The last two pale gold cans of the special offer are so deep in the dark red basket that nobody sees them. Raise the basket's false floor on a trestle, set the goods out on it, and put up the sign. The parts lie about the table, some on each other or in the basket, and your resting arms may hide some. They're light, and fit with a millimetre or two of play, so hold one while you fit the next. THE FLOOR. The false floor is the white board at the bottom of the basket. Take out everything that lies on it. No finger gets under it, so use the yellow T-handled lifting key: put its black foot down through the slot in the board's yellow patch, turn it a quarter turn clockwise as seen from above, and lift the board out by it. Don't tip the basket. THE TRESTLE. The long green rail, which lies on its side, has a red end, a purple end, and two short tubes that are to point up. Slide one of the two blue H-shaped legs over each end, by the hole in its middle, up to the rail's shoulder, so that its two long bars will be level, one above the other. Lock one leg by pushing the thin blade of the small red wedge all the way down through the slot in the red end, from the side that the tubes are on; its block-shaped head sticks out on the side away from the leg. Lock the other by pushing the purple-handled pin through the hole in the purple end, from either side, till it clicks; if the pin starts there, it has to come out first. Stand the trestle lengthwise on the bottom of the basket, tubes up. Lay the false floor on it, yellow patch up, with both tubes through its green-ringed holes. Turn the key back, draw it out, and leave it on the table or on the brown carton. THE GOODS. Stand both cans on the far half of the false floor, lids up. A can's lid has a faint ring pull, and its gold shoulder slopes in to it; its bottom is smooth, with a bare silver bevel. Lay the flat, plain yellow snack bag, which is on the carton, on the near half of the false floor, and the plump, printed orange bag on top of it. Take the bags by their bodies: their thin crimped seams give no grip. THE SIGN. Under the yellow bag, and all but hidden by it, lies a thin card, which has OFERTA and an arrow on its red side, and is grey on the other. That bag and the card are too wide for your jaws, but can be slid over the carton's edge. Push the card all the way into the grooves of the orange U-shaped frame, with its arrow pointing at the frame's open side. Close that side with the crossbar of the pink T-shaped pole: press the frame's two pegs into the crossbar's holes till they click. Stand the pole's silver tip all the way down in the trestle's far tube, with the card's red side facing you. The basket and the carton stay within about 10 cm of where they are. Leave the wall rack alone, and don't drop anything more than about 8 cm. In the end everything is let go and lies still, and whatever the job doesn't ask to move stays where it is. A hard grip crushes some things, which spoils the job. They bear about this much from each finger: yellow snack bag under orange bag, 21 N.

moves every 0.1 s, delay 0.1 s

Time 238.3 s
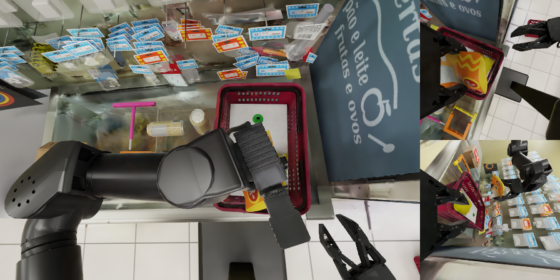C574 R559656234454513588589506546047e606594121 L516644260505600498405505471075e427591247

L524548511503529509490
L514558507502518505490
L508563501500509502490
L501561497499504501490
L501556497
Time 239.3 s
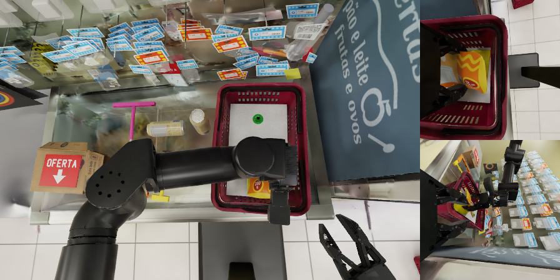C574 R559656234454513588589506546047e606594121 L523688264495600501400495506076e446601247

L503503498
hold
L502498501
L502498502
L502498502
L502499501
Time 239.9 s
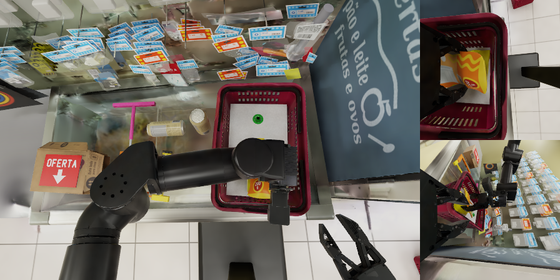C574 R559656234454513588589506546047e606594121 L524689263495600500400495506076e446603246

hold
hold
hold
L501500500500500500528
L500500500500500500528
L500500500500500500525
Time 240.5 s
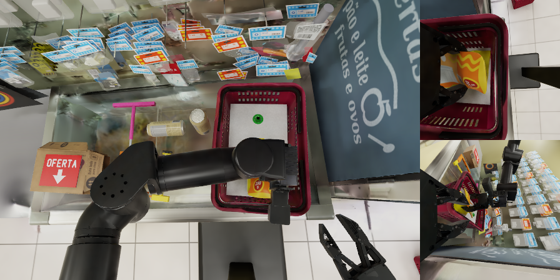C574 R559656234454513588589506546047e606594121 L524689263496600500400496506084e447603246

L500500499500500500511
hold
hold
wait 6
L499487500
L499473500
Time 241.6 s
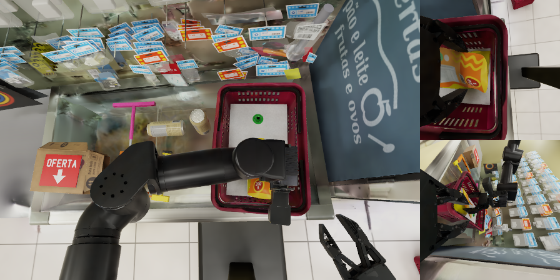C574 R559656234454513588589506546047e606594121 L524689263495600500400495506103e446603247

L502457502
L503449503
L500462505501498499500
L495477505501495498500
L475487506500491497500
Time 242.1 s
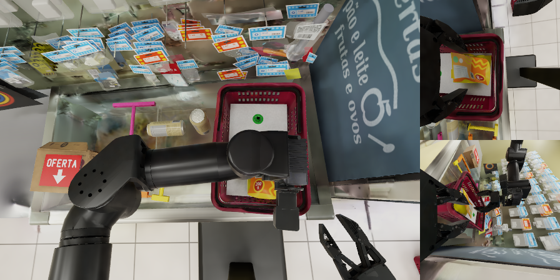C574 R559656234454513588589506546047e606594121 L524671263496600500400496504103e441597248

L459487508500488495500
L445492512499485493500e433493490
L440497511499484492500e429496481
L435502513499483493500
L437506511498483492500
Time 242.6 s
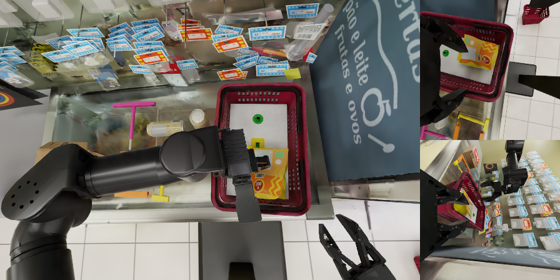C574 R559656234454513588589506546047e606594121 L501667267507600500402507480103e415595242

L437511510497482492500
L437513509497481492500
L438517508496481492500
L438520508495481493500e462506456
L439523509495480494500e470506459
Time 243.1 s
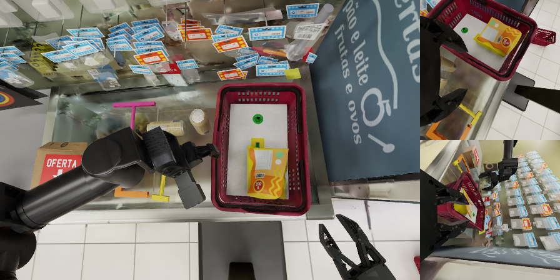C574 R559656234454513588589506546047e606594121 L471673271522597501415520451103e389595222

L441527507494479494500
L442530506493479496500
L443531508494479498500
L446533509494479501500
L447535509493479503500
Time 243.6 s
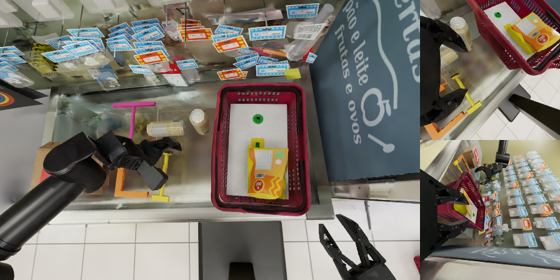C574 R559656234454513588589506546047e606594121 L442687276529596502440520422103e379597208

L449536510493479506500
L449535512493480508500
L452532515495481511500e509517506
L451529518496480513500e511518508
L458522517498481512500
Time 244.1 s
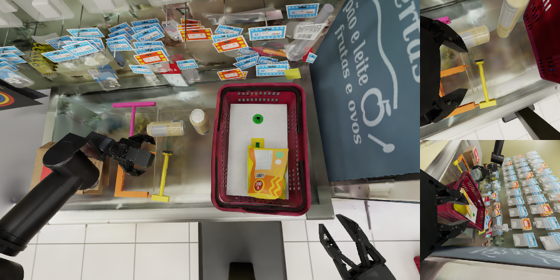C574 R559656234454513588589506546047e606594121 L414703283514599501472505404103e381601209

L459516518499482512500
L474507514499486507500
L488502509500490503500
L497499505501495500500
L501499503
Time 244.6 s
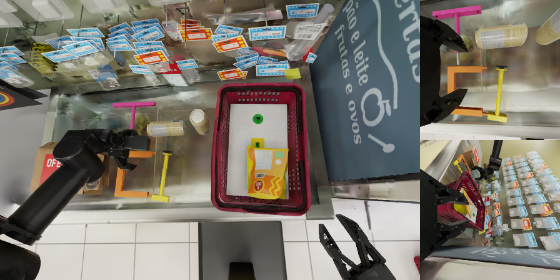C574 R559656234454513588589506546047e606594121 L398709288499600500497500400103e385605212

L502499501
hold
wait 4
L500506501500500500460
L500511501499500500460
L501515499499500501460
